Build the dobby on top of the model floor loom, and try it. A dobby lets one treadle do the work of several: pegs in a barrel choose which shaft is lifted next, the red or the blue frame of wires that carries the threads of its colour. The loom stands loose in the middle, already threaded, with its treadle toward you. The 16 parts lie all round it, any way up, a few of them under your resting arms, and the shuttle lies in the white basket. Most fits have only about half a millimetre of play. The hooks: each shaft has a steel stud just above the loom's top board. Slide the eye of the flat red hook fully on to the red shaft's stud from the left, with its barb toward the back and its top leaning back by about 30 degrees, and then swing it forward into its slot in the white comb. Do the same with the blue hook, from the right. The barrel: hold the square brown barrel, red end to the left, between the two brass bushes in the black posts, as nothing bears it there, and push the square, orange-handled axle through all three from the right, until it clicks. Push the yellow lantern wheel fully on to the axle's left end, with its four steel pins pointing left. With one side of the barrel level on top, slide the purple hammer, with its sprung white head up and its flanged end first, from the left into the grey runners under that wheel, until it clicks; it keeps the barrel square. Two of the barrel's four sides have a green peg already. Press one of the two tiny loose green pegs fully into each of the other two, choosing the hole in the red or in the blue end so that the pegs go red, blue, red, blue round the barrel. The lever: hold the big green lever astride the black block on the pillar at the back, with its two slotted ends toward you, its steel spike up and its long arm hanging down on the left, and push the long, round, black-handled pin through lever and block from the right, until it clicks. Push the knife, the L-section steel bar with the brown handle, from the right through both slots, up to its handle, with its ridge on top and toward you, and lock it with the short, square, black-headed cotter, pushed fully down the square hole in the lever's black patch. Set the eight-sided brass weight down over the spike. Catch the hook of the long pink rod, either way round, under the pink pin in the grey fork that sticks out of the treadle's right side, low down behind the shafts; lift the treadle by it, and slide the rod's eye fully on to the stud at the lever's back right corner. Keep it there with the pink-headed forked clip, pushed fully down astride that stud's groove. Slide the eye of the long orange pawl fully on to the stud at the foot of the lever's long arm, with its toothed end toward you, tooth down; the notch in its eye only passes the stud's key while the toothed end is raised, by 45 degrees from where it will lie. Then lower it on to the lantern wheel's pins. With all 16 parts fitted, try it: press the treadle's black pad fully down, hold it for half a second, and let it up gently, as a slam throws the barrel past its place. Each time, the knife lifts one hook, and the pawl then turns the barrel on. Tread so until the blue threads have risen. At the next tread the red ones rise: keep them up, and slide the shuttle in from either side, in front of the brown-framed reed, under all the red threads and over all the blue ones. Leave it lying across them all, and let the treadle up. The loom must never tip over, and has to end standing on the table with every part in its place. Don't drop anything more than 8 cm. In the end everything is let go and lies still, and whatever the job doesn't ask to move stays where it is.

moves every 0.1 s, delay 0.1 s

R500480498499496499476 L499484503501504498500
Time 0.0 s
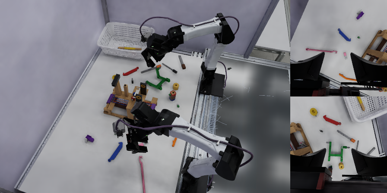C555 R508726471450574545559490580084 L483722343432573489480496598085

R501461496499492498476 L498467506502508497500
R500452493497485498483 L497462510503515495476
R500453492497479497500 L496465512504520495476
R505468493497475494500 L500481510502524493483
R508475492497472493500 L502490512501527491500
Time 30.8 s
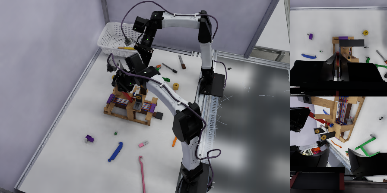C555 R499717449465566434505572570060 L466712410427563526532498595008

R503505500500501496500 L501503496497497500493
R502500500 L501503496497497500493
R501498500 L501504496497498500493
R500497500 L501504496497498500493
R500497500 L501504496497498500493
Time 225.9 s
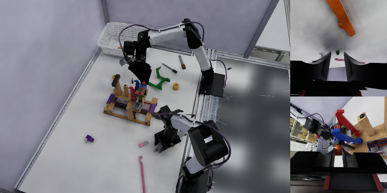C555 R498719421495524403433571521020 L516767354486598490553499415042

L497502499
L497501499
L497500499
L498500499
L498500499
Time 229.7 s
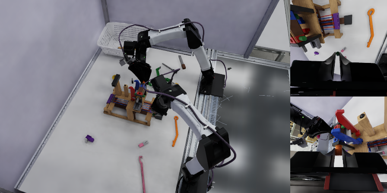C555 R498719421495524403433571521020 L510725385486590541587531462011

L486456538528481499490
L485455539528481499490
L485453540529482499490
L484454540529482500490
L484455539529482500490
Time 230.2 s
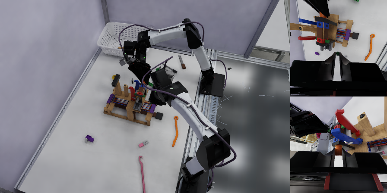C555 R498719421495524403433571521020 L507715395478579558593534489011

L483455537529482500490
L482454537530481501490
L482453535531481501490
L482454534531481502490
L484457532531482501490
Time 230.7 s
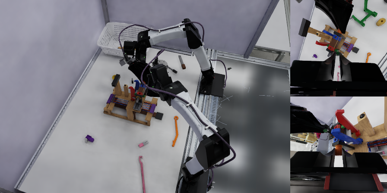C555 R498719421495524403433571521020 L502707405467564570594530517011

L487461530531482501490
L489467527530482500490
L490469524530482500490
L490469521532483501490
L490470518533483501490
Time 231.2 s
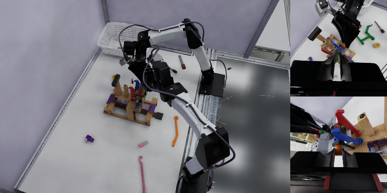C555 R498719421495524403433571521020 L498702413454546576589520542011

L492478512533483501490
L495481508534484502490
L497475505529488503490
L498471504525491504490
L499475502519494504490
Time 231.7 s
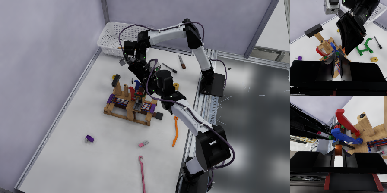C555 R498719421495524403433571521020 L496708416443531576581506559011

L500480501516496504490
L501482501513497504490
L501480500512497504490
L501483499510498504490
L501486499509498504490
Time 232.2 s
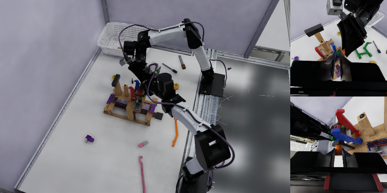C555 R498719421495524403433571521020 L495709417440525576579502561011

L501488500509498503490
L501491500508498503490
L501492500507498503490
L501491500506498502490
L501491500505498502490
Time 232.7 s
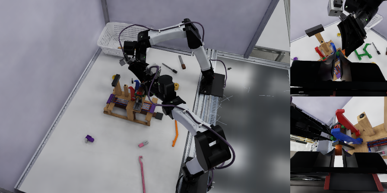C555 R498719421495524403433571521020 L495709416440522577579501562011

L501491500505498502490
L501491500505498502490
L501491500505498502490
L501491500505499502490
L501492500504499501490
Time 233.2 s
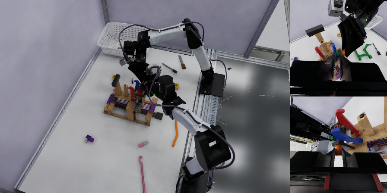C555 R498719421495524403433571521020 L496709416439521576578501562011

L501492500504499501490
L501492500504499501490
L501492500504499501490
L501492500504499501490
L501492500504500501490
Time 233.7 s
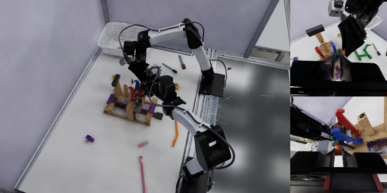C555 R498719421495524403433571521020 L496709416439520576578501563011

L501492500504500501490
L501492500503500501490
L501492500503500501490
L501492500503500501490
L501492500503500501490
L500492500503500501490
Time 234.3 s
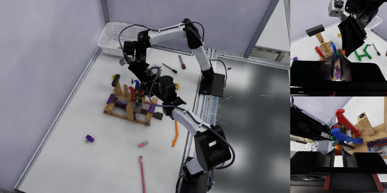C555 R498719421495524403433571521020 L496709416438520576578501563011

L502493498
L504493495501500500490
L504493495
L505494493
L506498492498500500490
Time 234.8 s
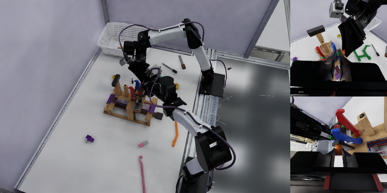C555 R498719421495524403433571521020 L496708416438518577578500563011

L505501492
L504502494497500500490
L502503495497500500490
L502503496497500500490
L502502497
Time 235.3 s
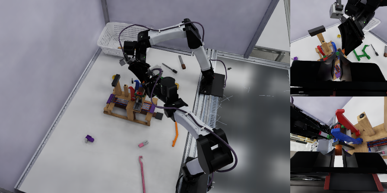C555 R498719421495524403433571521020 L497707415438518577578500563011

L502502497
L501501497
L501500498
hold
hold
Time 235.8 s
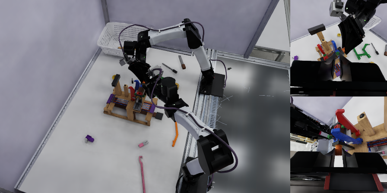C555 R498719421495524403433571521020 L497708414439519576578500563011

hold
hold
L501495498
L503490495
L504482493
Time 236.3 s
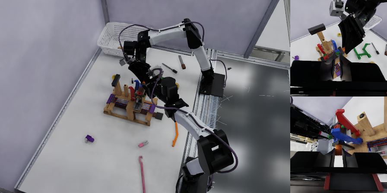C555 R498719421495524403433571521020 L498708413438520576578501563011

L504474493
L496473505503500501490
L490475515504499501490
L488483518504499501490
L489501515
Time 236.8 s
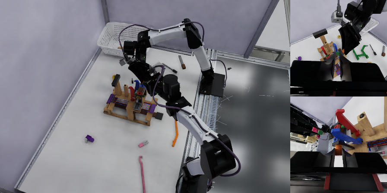C555 R498719421495524403433571521020 L498700413438518577578500563011

L492511510
L493511507
L494512507
L494513506
L495514506
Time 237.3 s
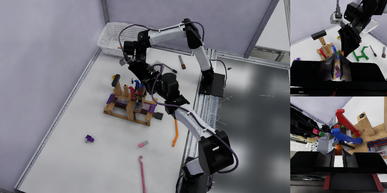C555 R498719421495524403433571521020 L497702415438518577578500563011

L495514505
L495515505
L495515505
L495512506
L495508505
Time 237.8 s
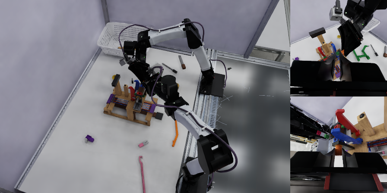C555 R498719421495524403433571521020 L497705415438518577578500563011

L496506505
L496506505
L496507504
L495507504
L496507503
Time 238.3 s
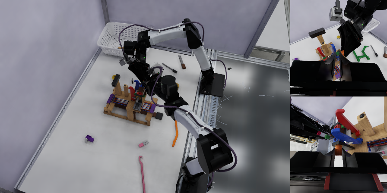C555 R498719421495524403433571521020 L497706416438517577578500563011

L497504502
L498501500
L498498500
hold
hold
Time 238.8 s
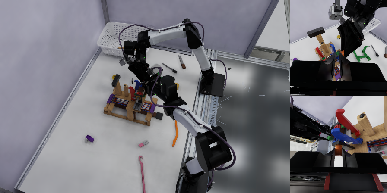C555 R498719421495524403433571521020 L496707416438517577578500563011

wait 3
L500501500
L500501500500501499490
L499502500
L499503500500501498490
L500503501
L501502501
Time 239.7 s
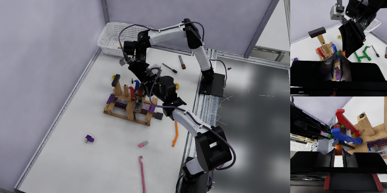C555 R498719421495524403433571521020 L495707416438517576577500563011

L502502501
L502501501
L502501500
L501501500
hold
hold
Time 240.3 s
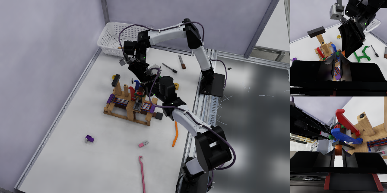C555 R498719421495524403433571521020 L495708416438517577578499563011

hold
hold
hold
L500499500
L500500500
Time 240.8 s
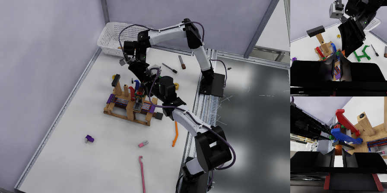C555 R498719421495524403433571521020 L496708416439518577578499562011

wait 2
L500501500
hold
L501502501
L500502501
L500503500
L501503500
L501503501
L501504501
L501504501
L501504501
L501504501
L501503501
L501502501
L501502501
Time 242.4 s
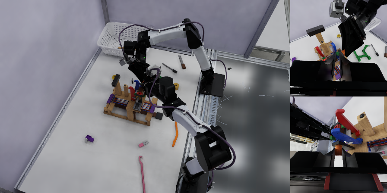C555 R498719421495524403433571521020 L496709416439518577578499562011

L501502501
hold
hold
hold
hold
